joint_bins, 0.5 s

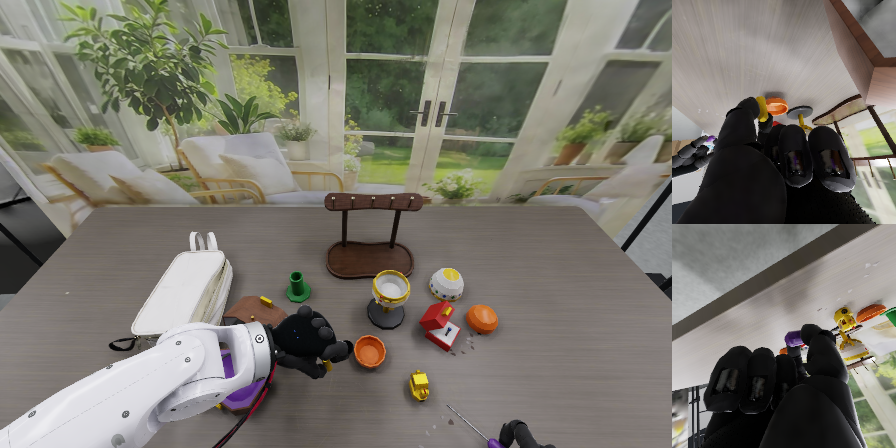R joints -141 -58 79 -113 -35 22 -33, 265 -261 48, 55 52 -65, -68 73 1, 14, tips -12 -138 203, -2 -153 194, -10 -118 108, 4 -115 107, 15 -113 96. L joints 71 -50 -36 -96 63 -18 -6, 372 3 76, -24 -38 -89, 75 -66 8, 9, tips -5 147 194, 0 151 178, -8 128 111, 4 125 96, 20 119 86. Camera 167 -8 616, 73 1 -68, 2 -100 0

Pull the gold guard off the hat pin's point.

125 125 127 131 124 132 123 0 128 128 128 128 128 128 128 128 128 128 128 128 128 128 128 126 125 142 124 157 138 113 0 128 128 128 128 128 128 128 128 128 128 128 128 128 128 128
